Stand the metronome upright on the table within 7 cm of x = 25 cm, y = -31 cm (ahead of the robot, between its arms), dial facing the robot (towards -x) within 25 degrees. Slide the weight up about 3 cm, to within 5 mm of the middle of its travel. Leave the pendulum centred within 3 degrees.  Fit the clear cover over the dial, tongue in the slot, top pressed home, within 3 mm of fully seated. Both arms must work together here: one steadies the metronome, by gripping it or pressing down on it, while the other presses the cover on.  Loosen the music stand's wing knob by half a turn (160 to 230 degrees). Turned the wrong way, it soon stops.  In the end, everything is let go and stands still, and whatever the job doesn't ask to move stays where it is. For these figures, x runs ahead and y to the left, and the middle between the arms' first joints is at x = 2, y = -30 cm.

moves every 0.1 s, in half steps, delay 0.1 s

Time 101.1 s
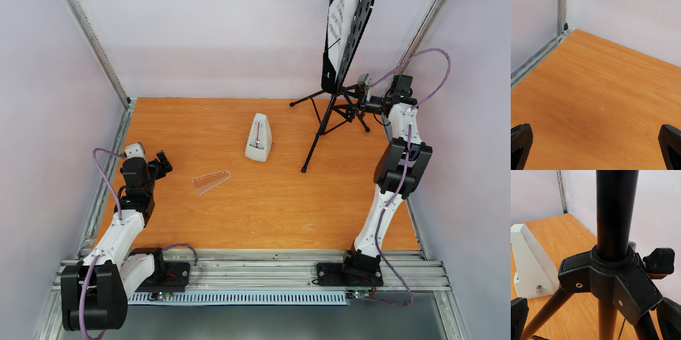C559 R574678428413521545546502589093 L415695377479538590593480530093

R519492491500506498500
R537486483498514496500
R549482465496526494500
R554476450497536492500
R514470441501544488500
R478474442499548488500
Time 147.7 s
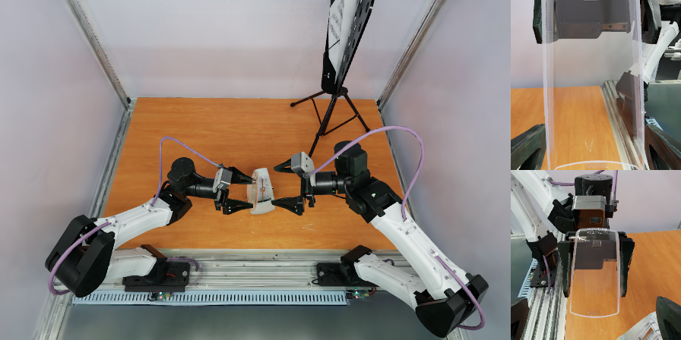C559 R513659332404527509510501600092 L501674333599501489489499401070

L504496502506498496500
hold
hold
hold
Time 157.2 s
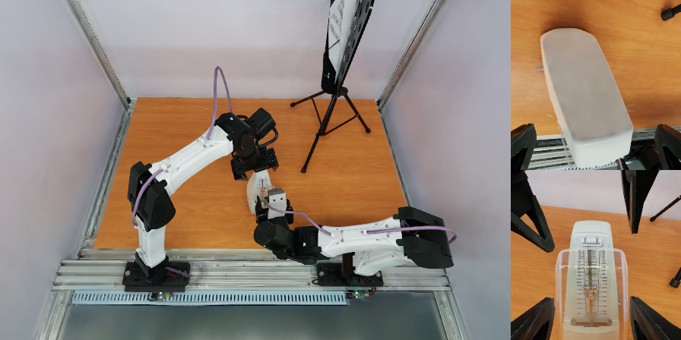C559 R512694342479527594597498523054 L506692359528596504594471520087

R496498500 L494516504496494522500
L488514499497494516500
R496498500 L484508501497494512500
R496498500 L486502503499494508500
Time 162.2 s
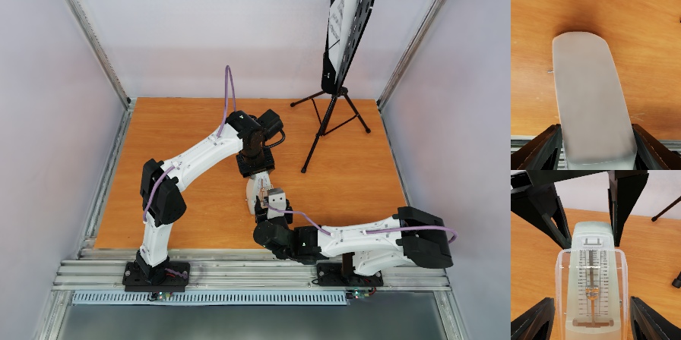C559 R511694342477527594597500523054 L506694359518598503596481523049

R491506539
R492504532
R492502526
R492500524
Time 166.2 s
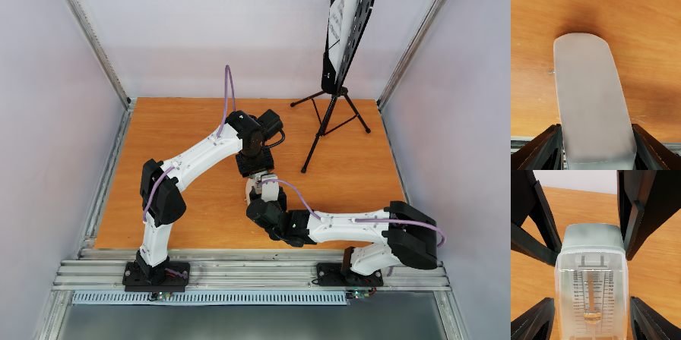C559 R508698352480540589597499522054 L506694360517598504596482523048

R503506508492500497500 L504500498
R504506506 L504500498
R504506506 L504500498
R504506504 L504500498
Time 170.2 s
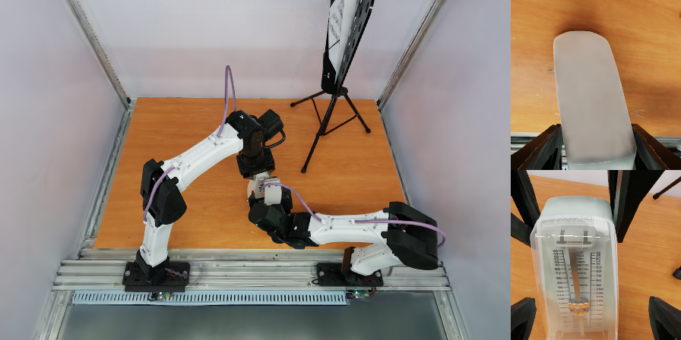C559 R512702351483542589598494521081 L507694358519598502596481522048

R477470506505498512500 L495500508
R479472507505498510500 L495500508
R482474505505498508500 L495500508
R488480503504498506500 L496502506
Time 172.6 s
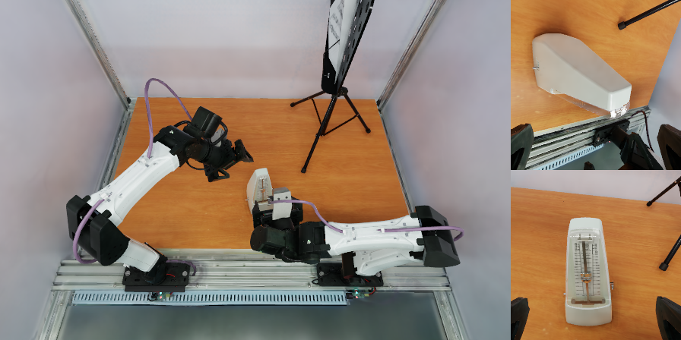C559 R515689336481539590598499521092 L490679357561578516575437521091

L498490494505508480500
L496492496505508480500
L494494496505508480500
L500494496503508484500
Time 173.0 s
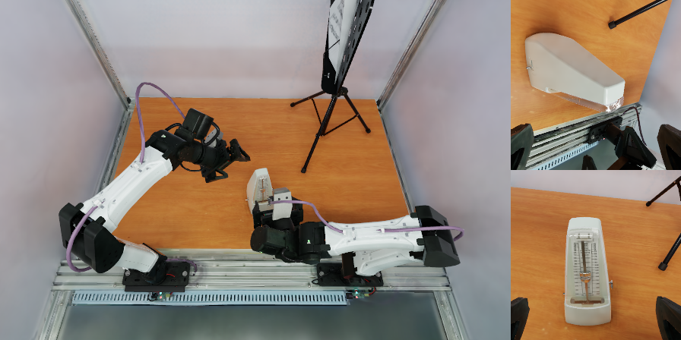C559 R515689336481539590598499521092 L489678357566573517570432520091

L506496496503508488500
L508500497503508492500
L506504496502508494500
L506504496502506494500
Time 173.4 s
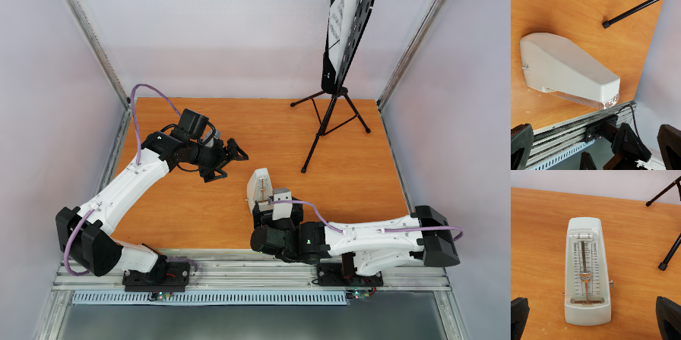C559 R515689336481539590598499521092 L488677356569570517568429519091

L506504496500506494500
L504504498500506496500
hold
hold
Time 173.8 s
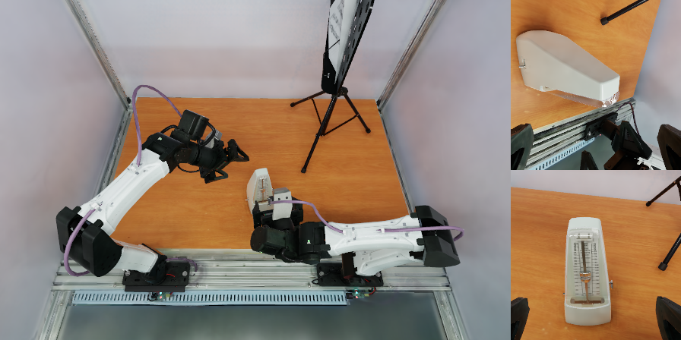C559 R515689336481539590598499521092 L489677356571569516567428517091

hold
hold
L500504500
L500504500
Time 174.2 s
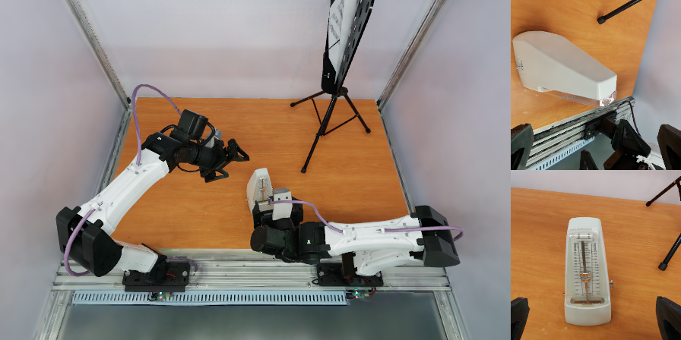C559 R515689336481539590598499521092 L489677356571568515566427515091

L500504500
L500504500
L500504500
hold
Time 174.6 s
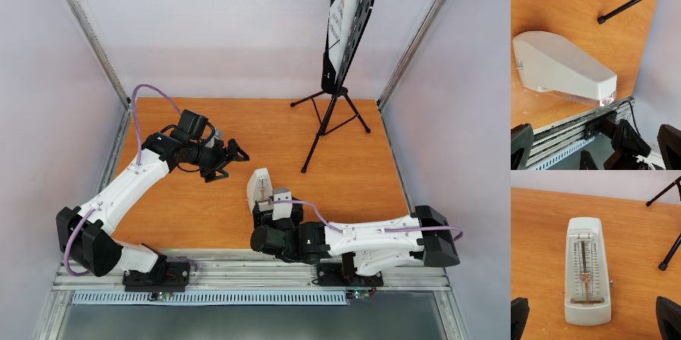C559 R515689336481539590598499521092 L489677356571568515566427515091

hold
hold
hold
hold
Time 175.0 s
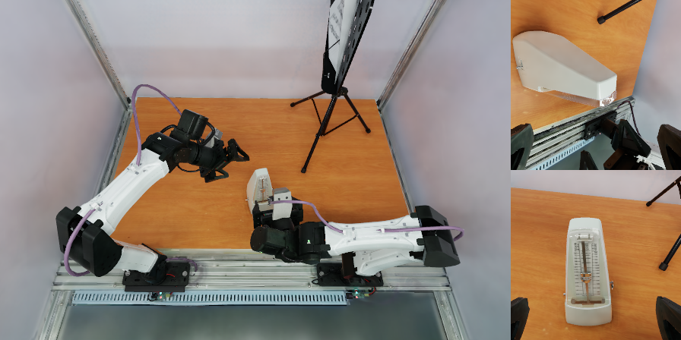C559 R515689336481539590598499521092 L489677356571568515566427515091

hold
hold
hold
hold
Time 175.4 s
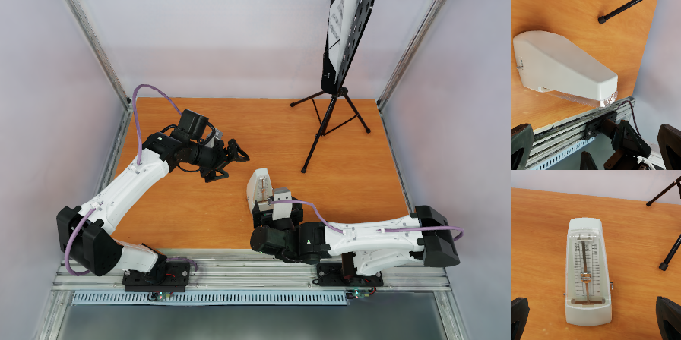C559 R515689336481539590598499521092 L489677356571568515567427515091

done
